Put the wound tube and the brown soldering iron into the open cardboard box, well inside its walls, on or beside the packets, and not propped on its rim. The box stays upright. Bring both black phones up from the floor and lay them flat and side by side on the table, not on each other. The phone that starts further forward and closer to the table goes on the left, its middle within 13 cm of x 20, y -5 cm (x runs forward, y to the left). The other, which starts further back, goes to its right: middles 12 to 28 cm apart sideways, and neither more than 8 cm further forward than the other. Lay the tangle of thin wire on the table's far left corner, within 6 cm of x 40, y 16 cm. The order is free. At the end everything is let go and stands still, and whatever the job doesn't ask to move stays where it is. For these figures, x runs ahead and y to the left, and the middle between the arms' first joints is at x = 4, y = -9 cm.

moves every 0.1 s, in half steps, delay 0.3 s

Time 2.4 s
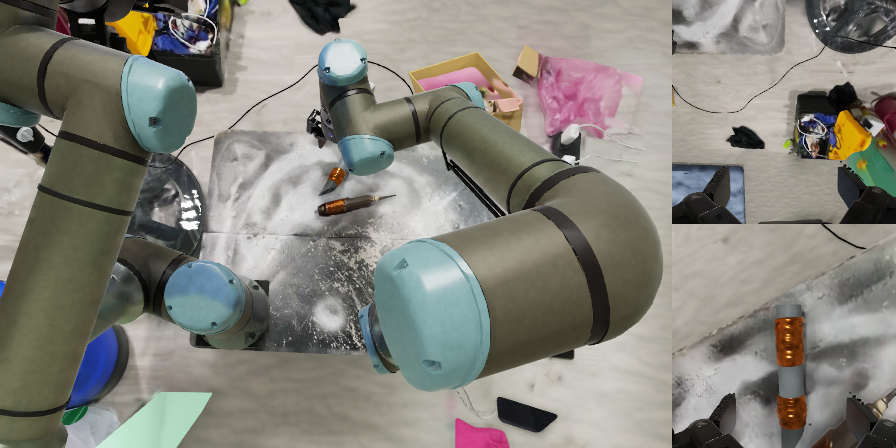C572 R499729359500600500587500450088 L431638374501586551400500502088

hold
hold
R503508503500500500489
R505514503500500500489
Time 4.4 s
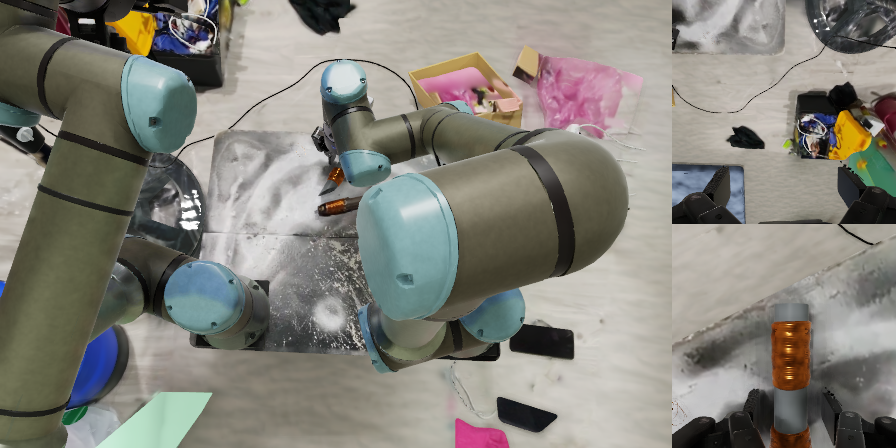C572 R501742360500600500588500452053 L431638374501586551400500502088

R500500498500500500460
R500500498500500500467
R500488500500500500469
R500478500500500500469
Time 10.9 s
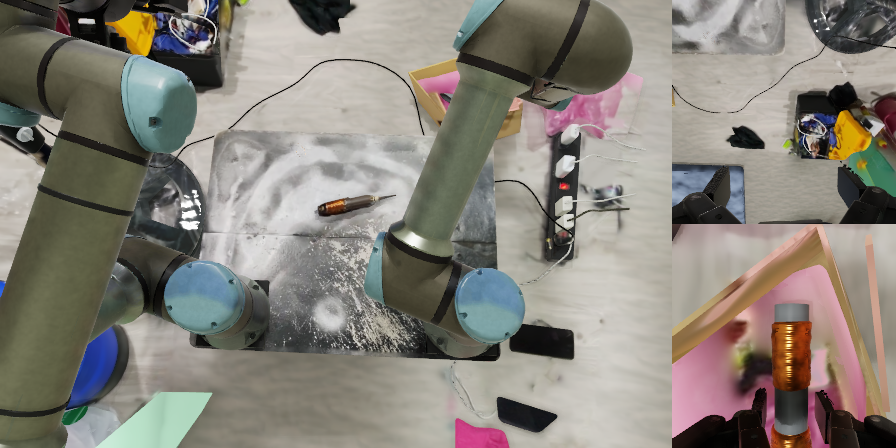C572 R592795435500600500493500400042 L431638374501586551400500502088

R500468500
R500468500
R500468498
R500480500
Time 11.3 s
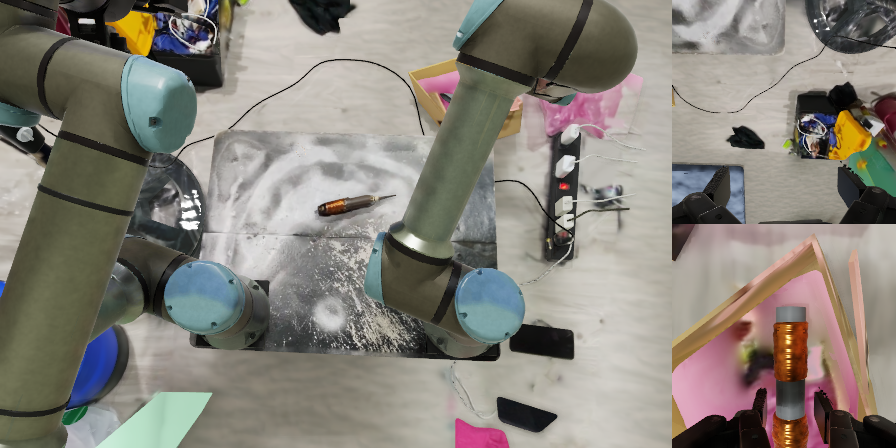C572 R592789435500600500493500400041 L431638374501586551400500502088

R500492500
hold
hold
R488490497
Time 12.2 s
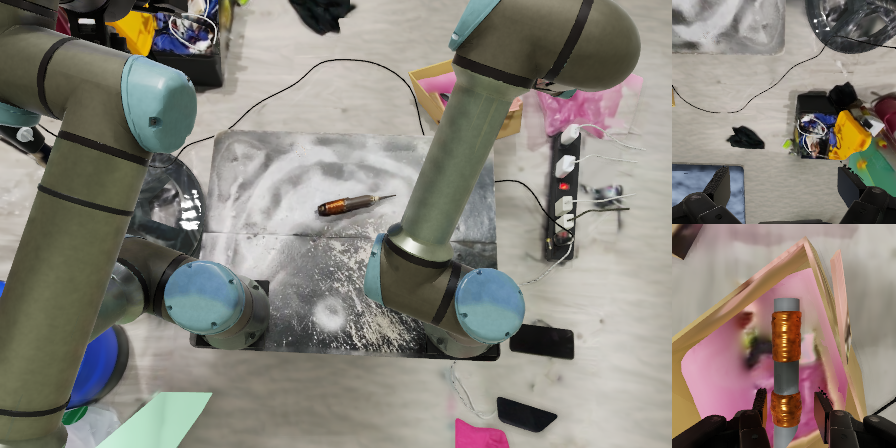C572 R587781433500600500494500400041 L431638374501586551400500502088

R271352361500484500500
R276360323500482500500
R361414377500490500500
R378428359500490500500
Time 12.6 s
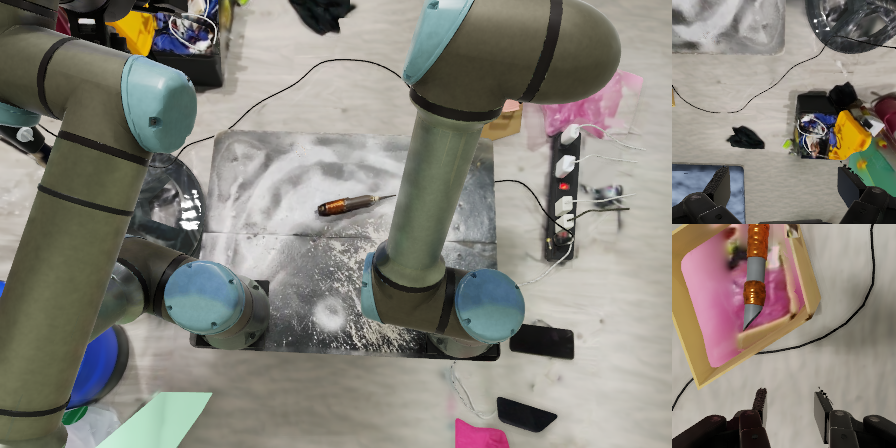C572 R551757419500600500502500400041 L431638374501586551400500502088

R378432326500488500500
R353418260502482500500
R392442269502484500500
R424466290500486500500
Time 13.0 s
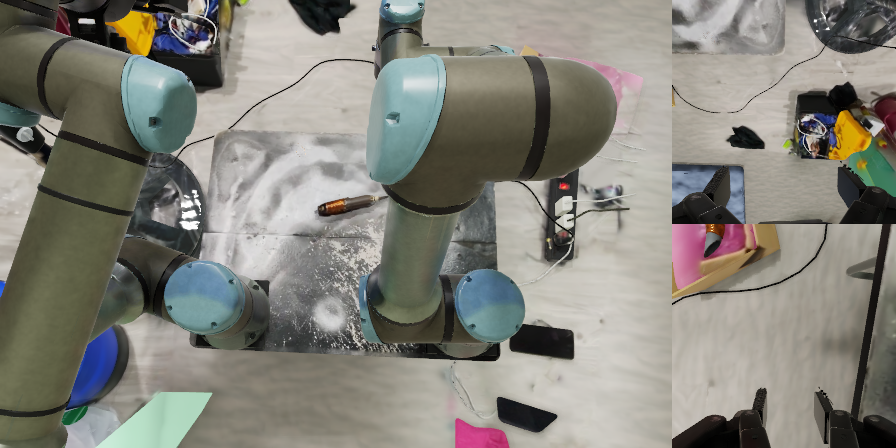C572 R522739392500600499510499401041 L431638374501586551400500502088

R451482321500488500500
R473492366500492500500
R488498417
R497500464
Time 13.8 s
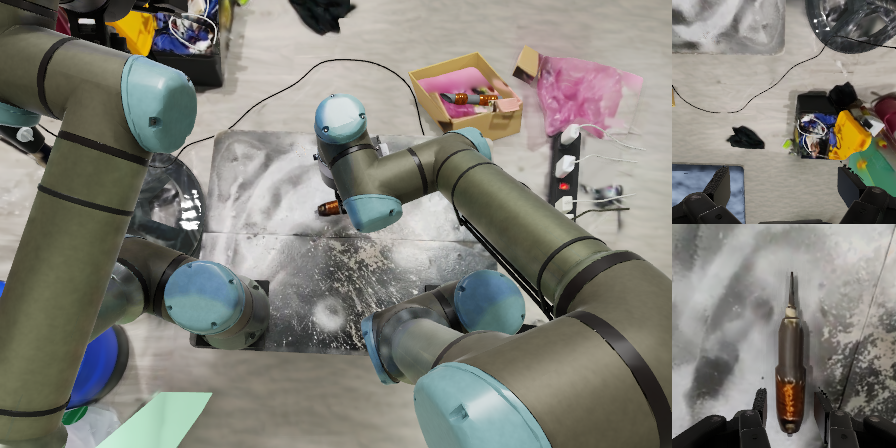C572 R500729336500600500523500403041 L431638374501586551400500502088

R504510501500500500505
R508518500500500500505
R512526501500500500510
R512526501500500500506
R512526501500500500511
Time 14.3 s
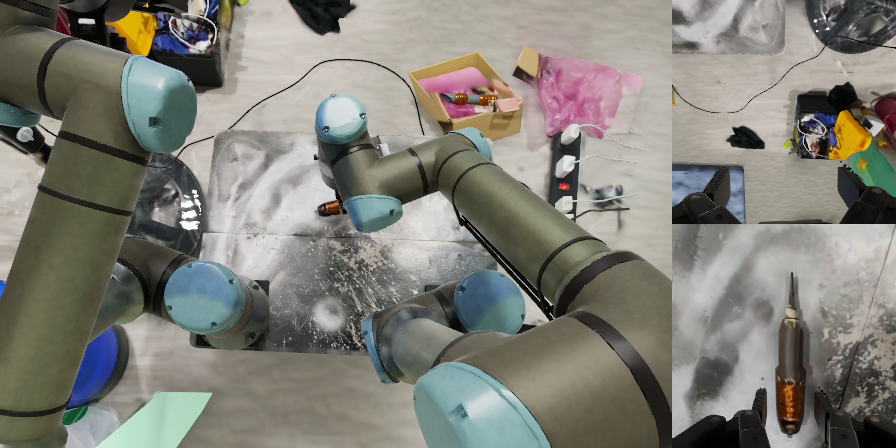C572 R500729337500600500523500403044 L431638374501586551400500502088

R512526501500500500506
R508524500498500500505
R504524499
R500524498
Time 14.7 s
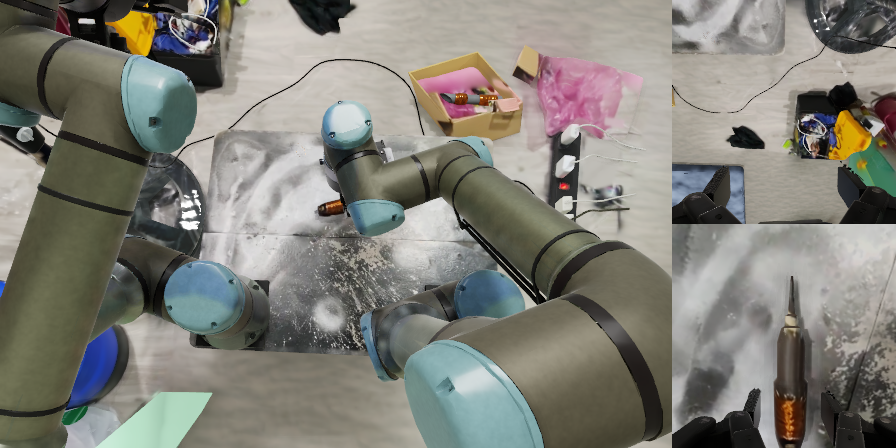C572 R502734337500600500523500403055 L431638374501586551400500502088

R500524500
R500524500
R500524498
R500522498
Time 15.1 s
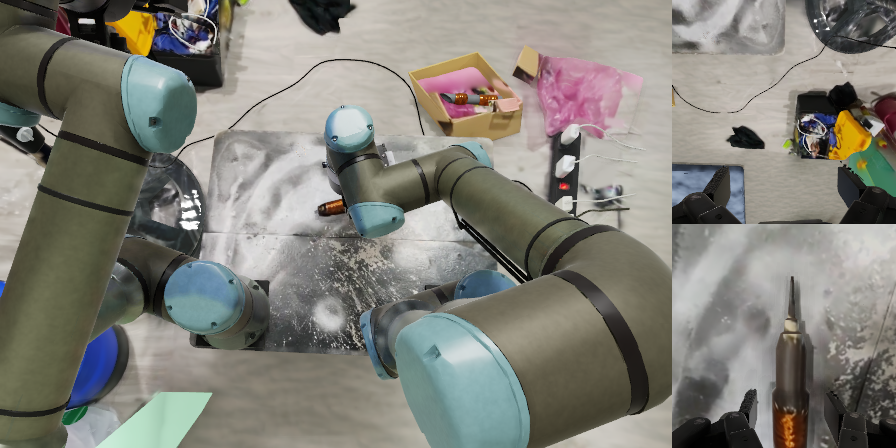C572 R503738337500600500523500403057 L431638374501586551400500502088

R500520498
R500514500
R500510498
R500504500500500500460
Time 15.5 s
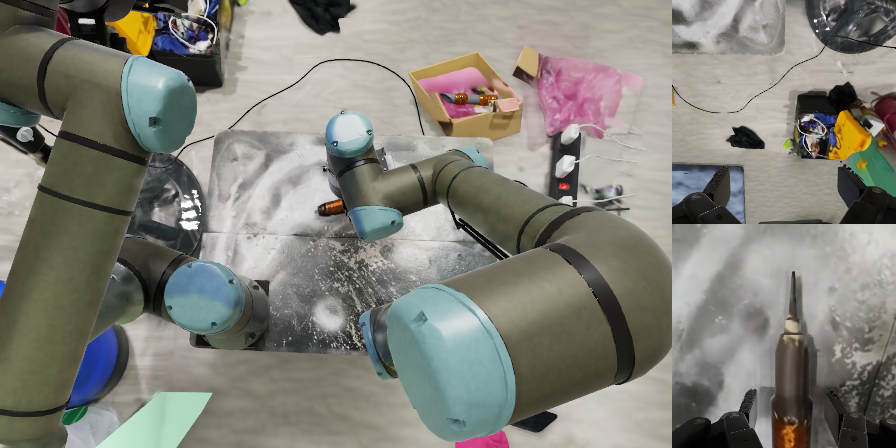C572 R503742337500600500523500403057 L431638374501586551400500502088

R499502498500500500460
R498500500500500500460
R498500500500500500463
R500490500500500500465
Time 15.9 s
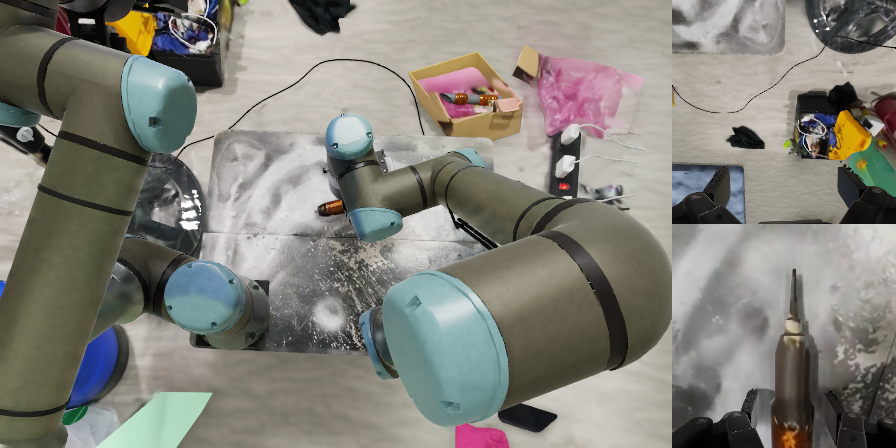C572 R503743337500600500523500403046 L431638374501586551400500502088

R500478500500500500465
R500468500502500500465
R500468502
R500470500
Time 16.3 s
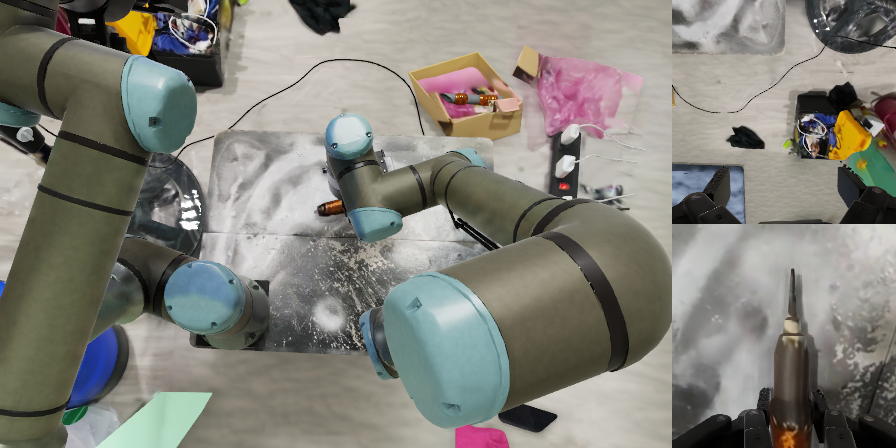C572 R503743337500600499523499403036 L431638374501586551400500502088

R500470502
R500470500
R500468502
R500480500
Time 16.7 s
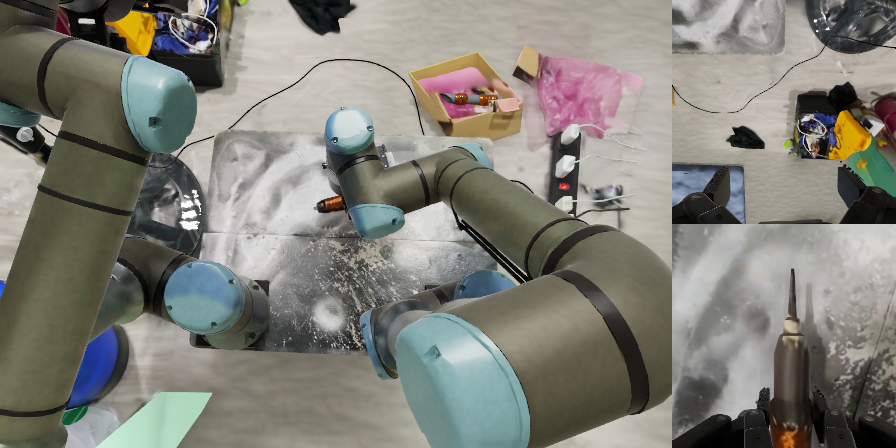C572 R503737337500600500523500403036 L431638374501586551400500502088

R500490502
hold
hold
R501498513
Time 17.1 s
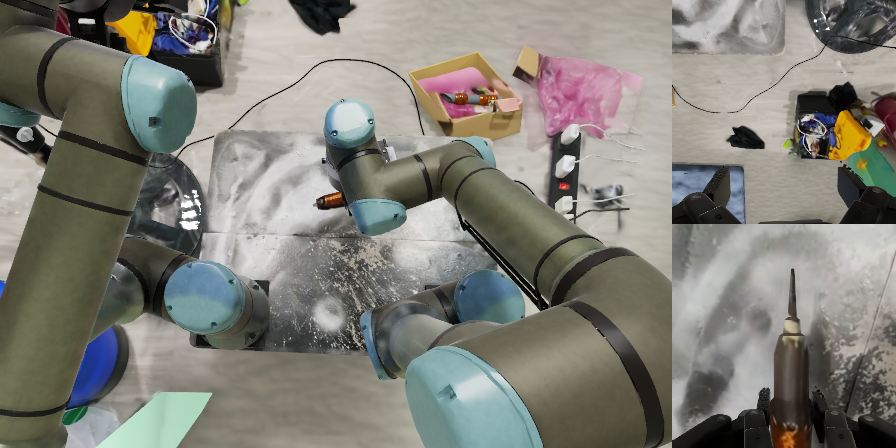C572 R503733337500600500523500403036 L431638374501586551400500502088

R503496546
R509492597500504500490
R518494651500508500490
R534502694500510500490
R558518724500510500490
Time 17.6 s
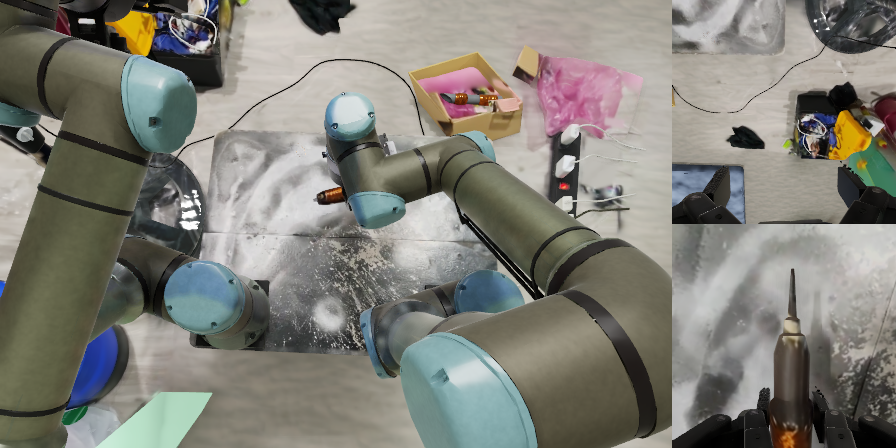C572 R503732342500600500522500403036 L431638374501586551400500502088

R587536746500510500490
R619558754500512500490
R648582751500512500490
R672602730500512500490
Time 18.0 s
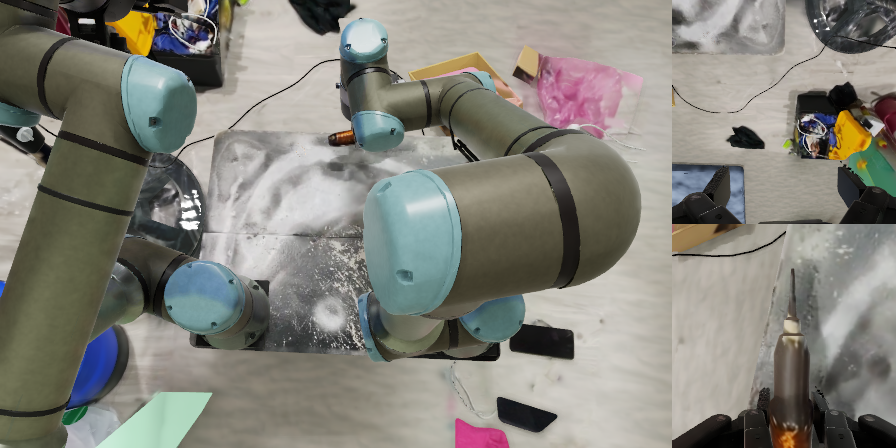C572 R511733378500600500517500401036 L431638374501586551400500502088

R687618703498512500490
R691626669498512500490
R681624633500510500490
R660612595500508500490
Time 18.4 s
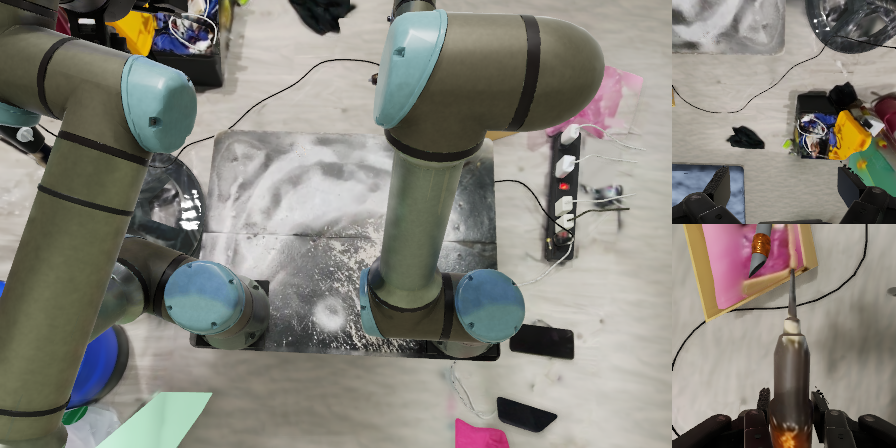C572 R539748423500600500509500400036 L431638374501586551400500502088

R624590564500506502490
R578558536
R532526514
R505506503
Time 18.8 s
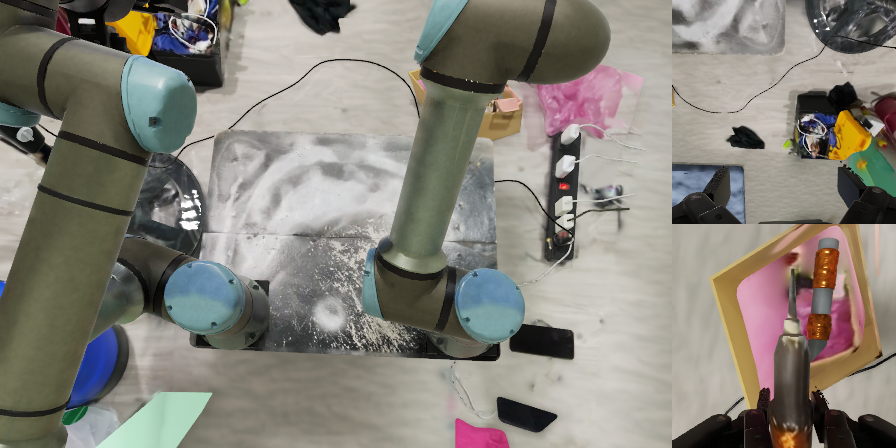C572 R571770447500600500503500400036 L431638374501586551400500502088

hold
hold
hold
hold
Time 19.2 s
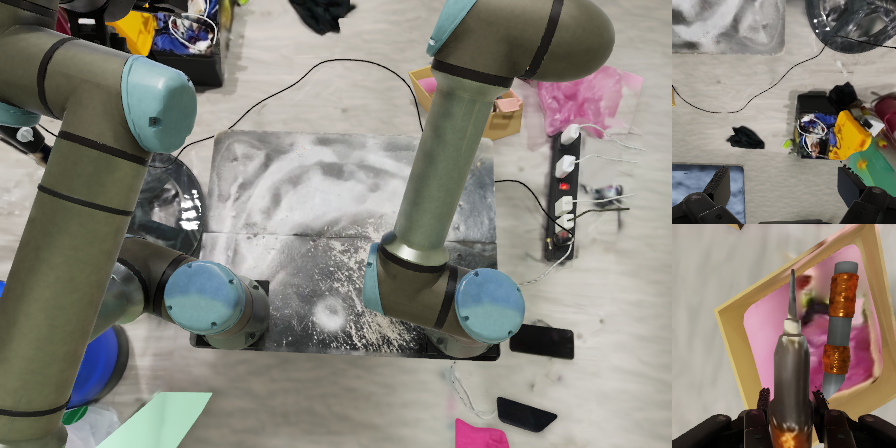C572 R578775450500600500502500400036 L431638374501586551400500502088

R498510500
R500518500
R500524500
R500524502
R500524502
R500524502
R500524502
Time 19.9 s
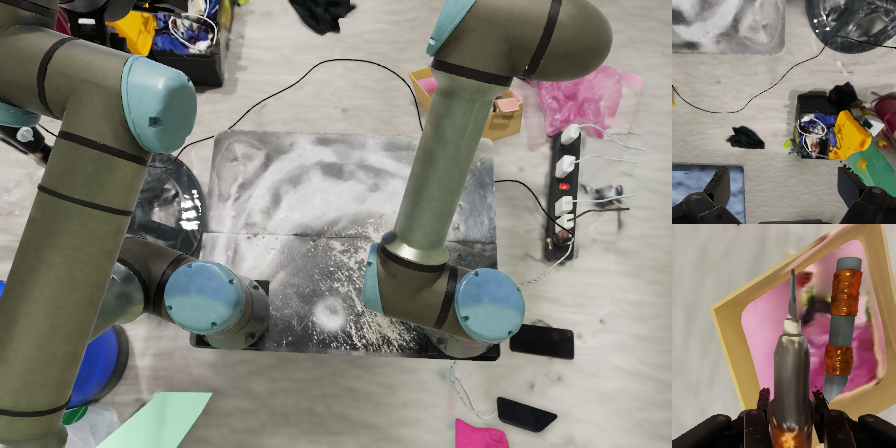C572 R578778450500600499502499400036 L431638374501586551400500502088

R500524502
R501526502
R502526500
R502526500
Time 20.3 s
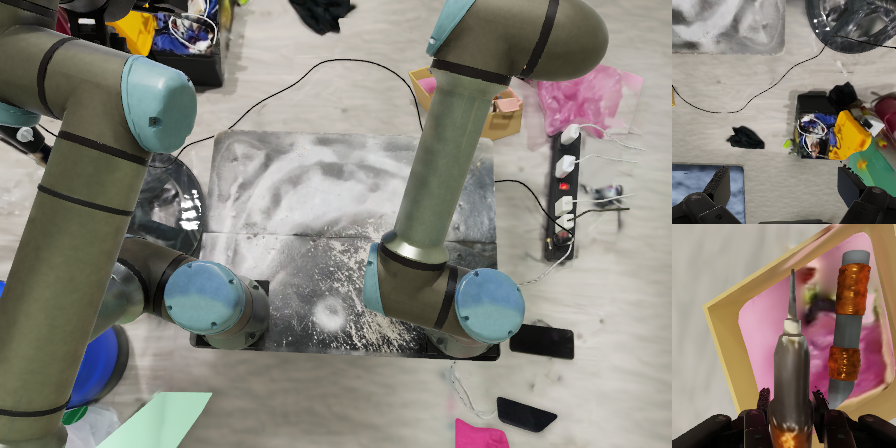C572 R577783450500600499502499400036 L431638374501586551400500502088

R500526500
R502526500
R502528500
R501526502
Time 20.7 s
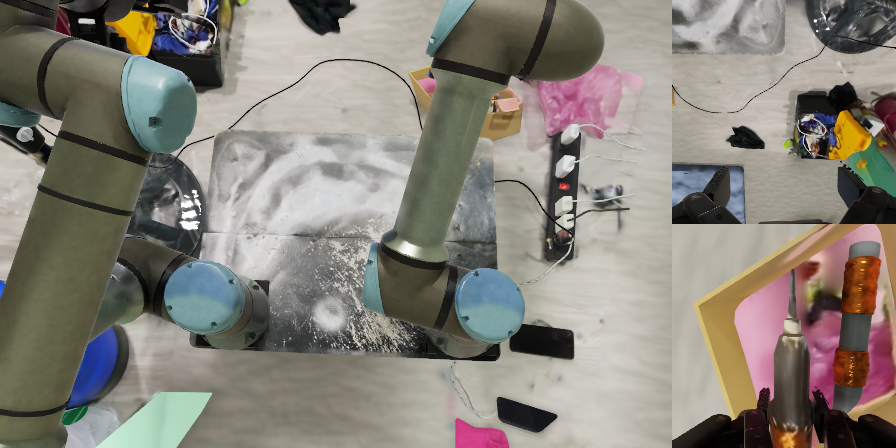C572 R577787450500600499502499400036 L431638374501586551400500502088

R501528502
R501522502
R500520500
R500510500
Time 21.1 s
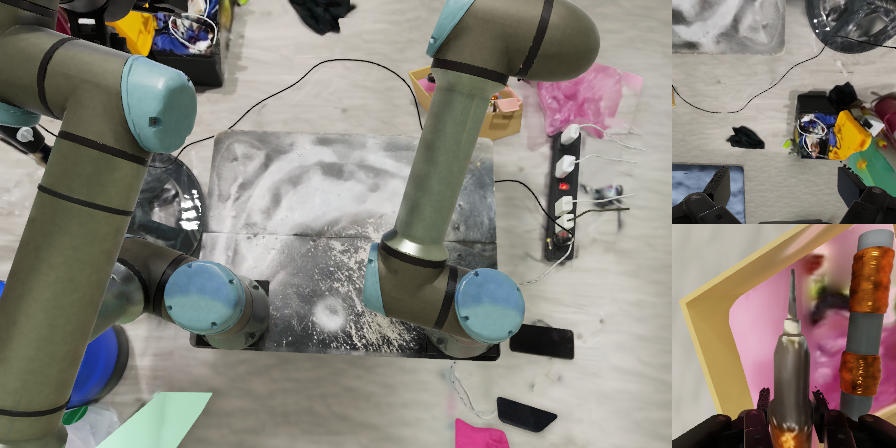C572 R577792450500600499502499400036 L431638374501586551400500502088

R500508500
R502502500500502498514
R500502500500502498510
R500488500500500500510
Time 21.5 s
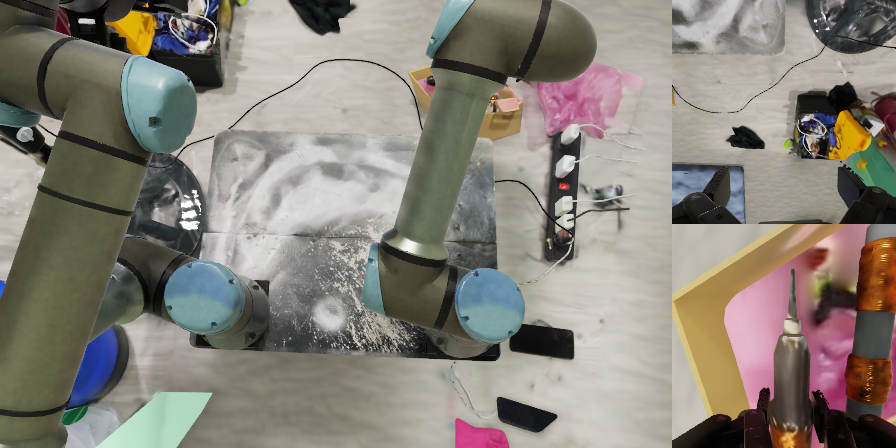C572 R577796450500600499502499400036 L431638374501586551400500502088

R500478500
R502468500
R504466501
R502466500
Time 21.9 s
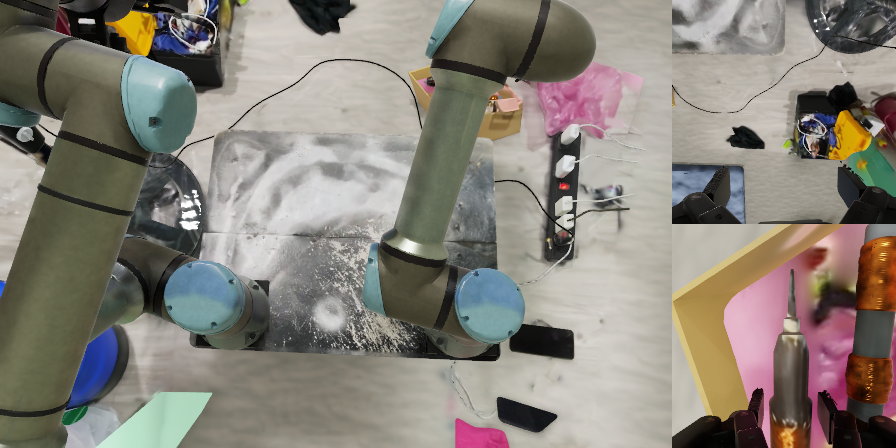C572 R577795450500600499501499400046 L431638374501586551400500502088

R502466500
R502468500
R500468500
R500466500
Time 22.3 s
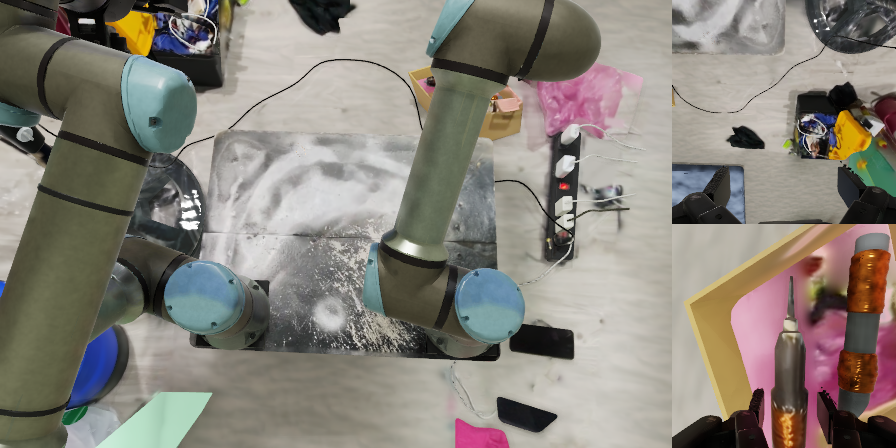C572 R577790450500600499502499400046 L431638374501586551400500502088

R500466500
R502466500500500498540
R502468500500500498540
R500478500500500500540
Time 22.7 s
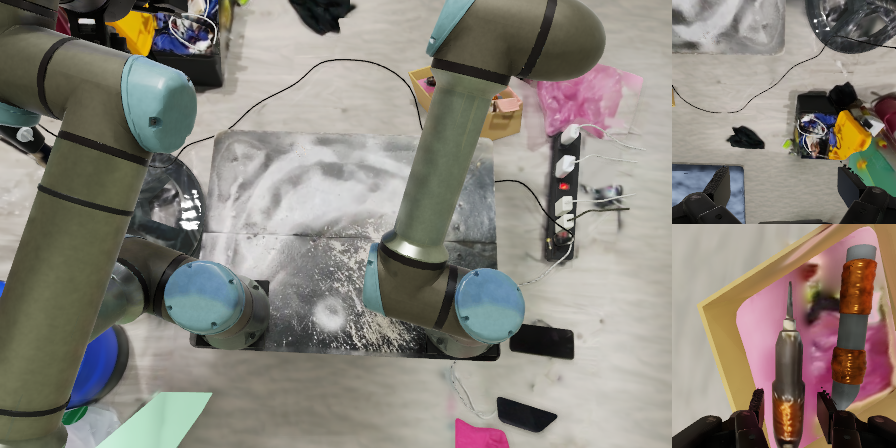C572 R577784450500600499502499400046 L431638374501586551400500502088

R500488500502500500526
R500496500502500500513
R502496500
hold
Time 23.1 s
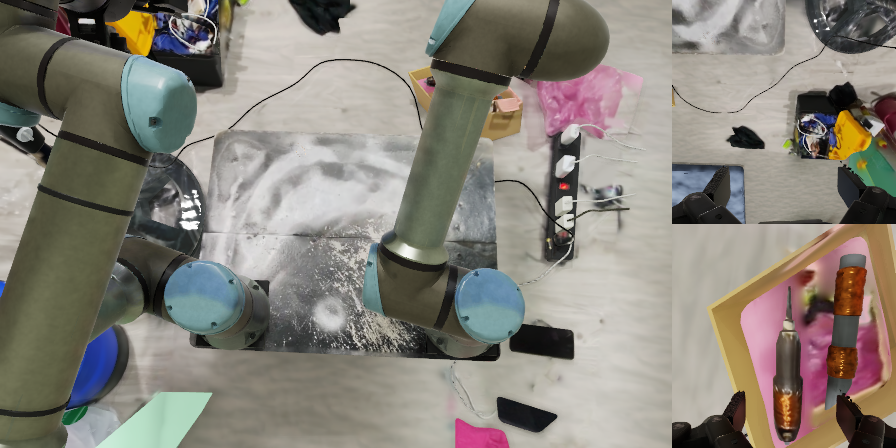C572 R577780450500600499502499400081 L431638374501586551400500502088

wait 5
L510514509498498500500
L536554529491496494500
L572612557480490489500
L606672570471484485500
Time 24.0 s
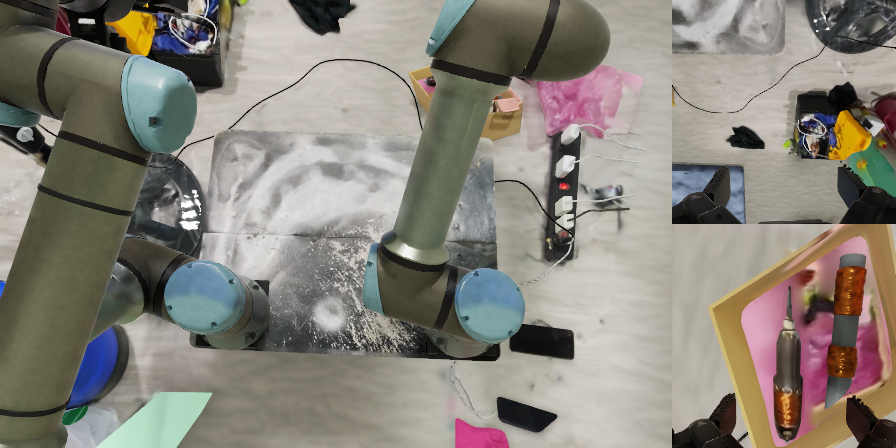C572 R577779450500600500502500400088 L431638374501586551400500502088

L629718561465478485500
L638752534460474488500
L631766502457472491500
L613762468458470496500
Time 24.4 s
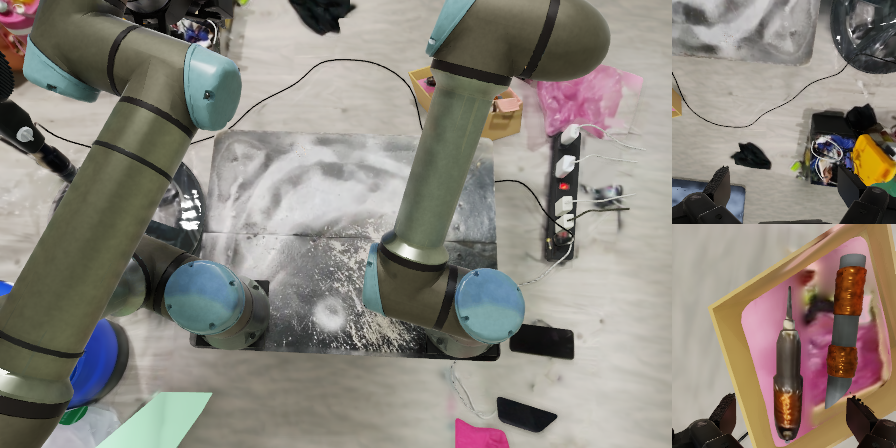C572 R577779450500600500502500400088 L445660384504592539400507494088

L589740442463472501500
L563702429468474504500
L540652431474480506500
L520594451484486504500
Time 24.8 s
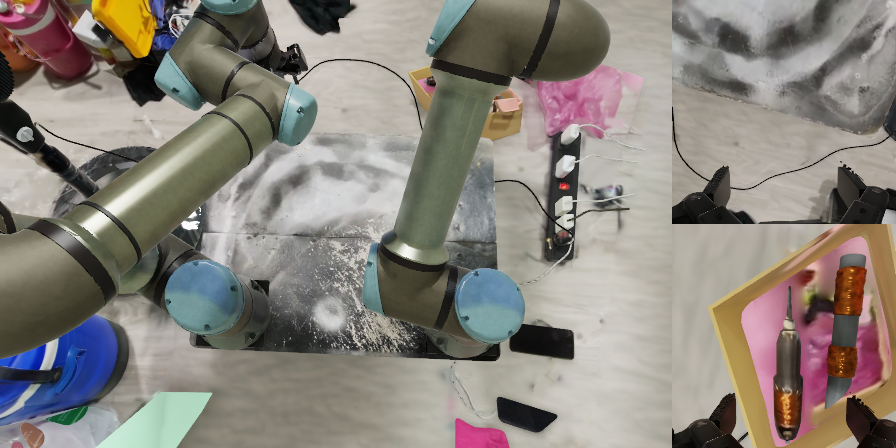C572 R577779450500600500502500400088 L468707384504599515404508474088

L508540477493494502500
L501510494
hold
hold
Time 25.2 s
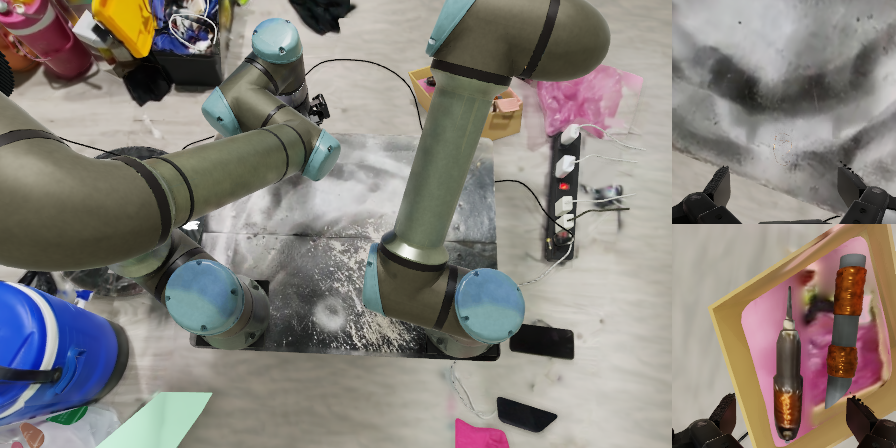C572 R577779450500600500502500400088 L475733373500600500407500462088

hold
L500510498500494500475
L501520494500488500475
L501520494500490500476
L501518494500490500466
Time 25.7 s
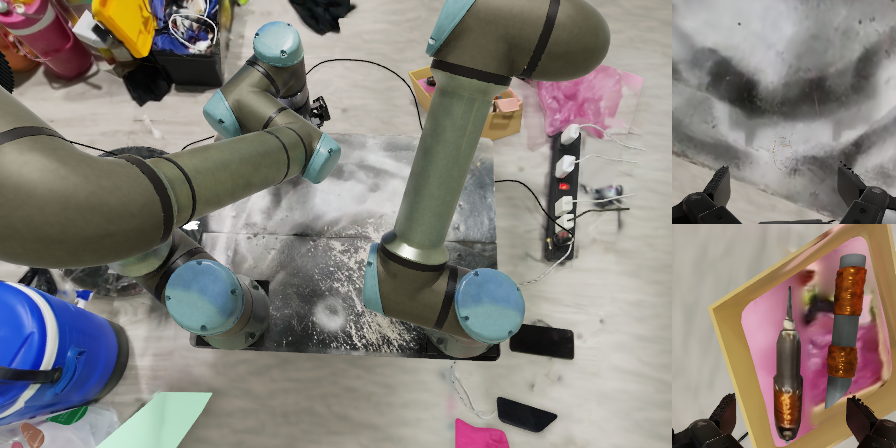C572 R577779450500600500502500400088 L475734373500600500408500462088

L501518494500490500476
L500518492500490500475
L499518496500496500486
L499518498
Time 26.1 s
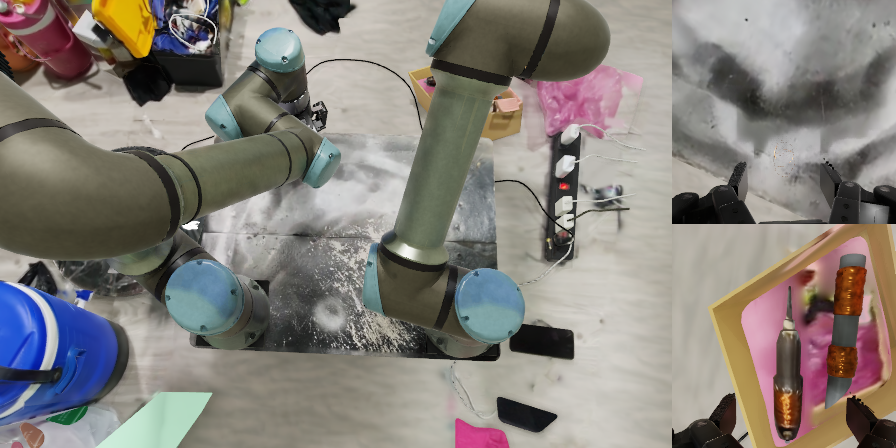C572 R577779450500600500502500400088 L476737372500600500410500456057

L500518498
L500512498
L500512498
L498512500
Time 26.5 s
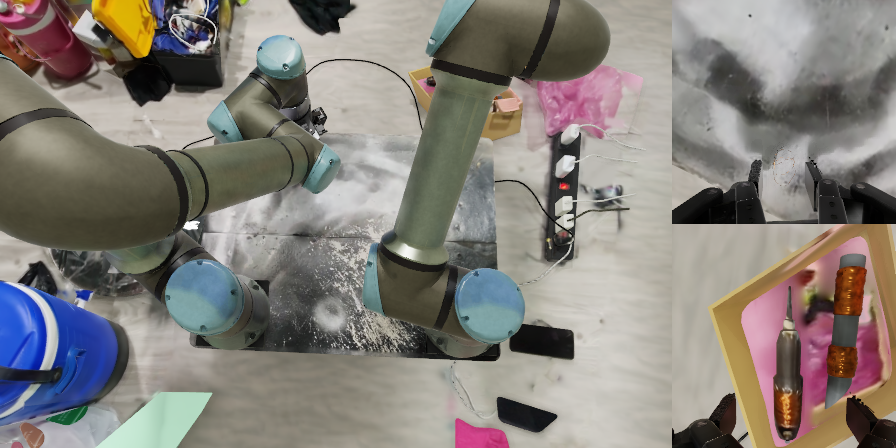C572 R577779450500600500502500400088 L476740371500600500412500453038

L499512498
L499510498
L499508498
L500508500
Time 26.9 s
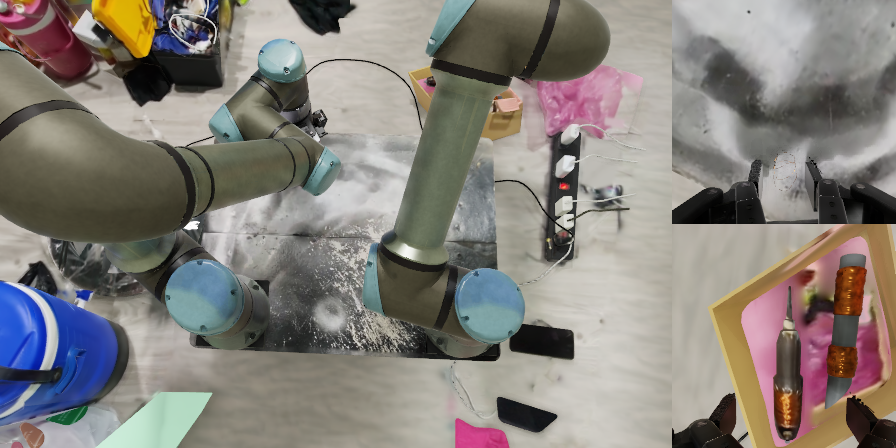C572 R577779450500600500502500400088 L476742371500600500412500453038

L500506500
L498504500500500500462
L498502500500500500462
L499502498500500500462
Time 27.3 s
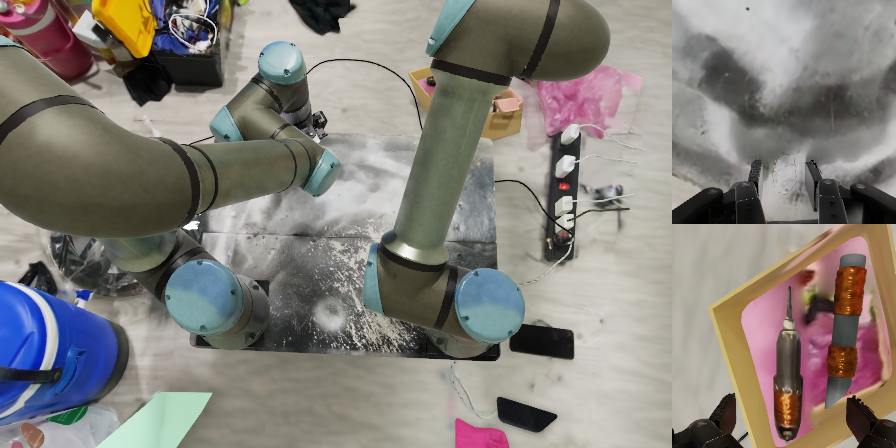C572 R577779450500600500502500400088 L476744371500600500412500453038

L499500498500500500478
L499500498500500500482
L499500498498500501482
L500494500500500502483
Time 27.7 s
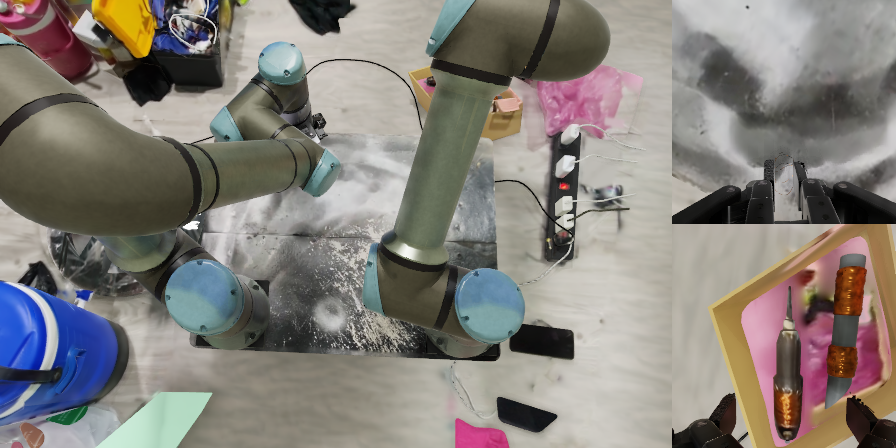C572 R577779450500600500502500400088 L476744371500600500412501453018

L500486500
L502480500
L502478500
L501486502
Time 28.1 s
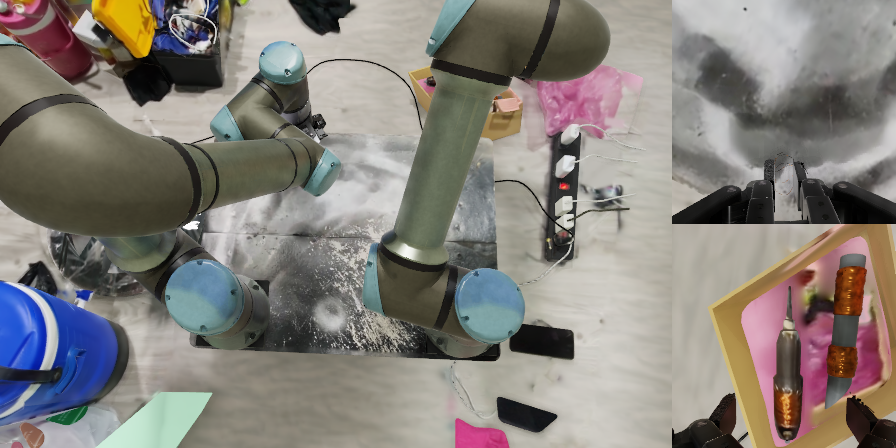C572 R577779450500600500502500400088 L475743371500600500412499453018

L501492502
hold
hold
hold
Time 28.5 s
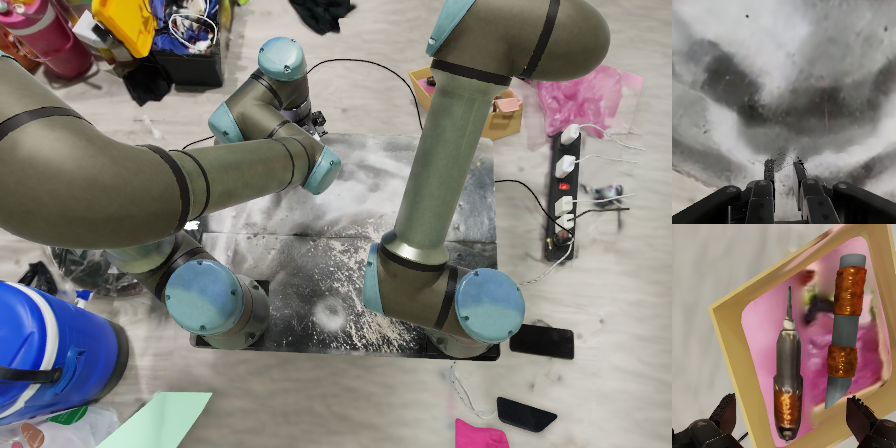C572 R577779450500600500502500400088 L476741371499600500412499453017

L480498505500498498490
L428498507500494498490
L367500504500490500490
L331500493500490500490
L339502483500490500490
L385500480500492500490
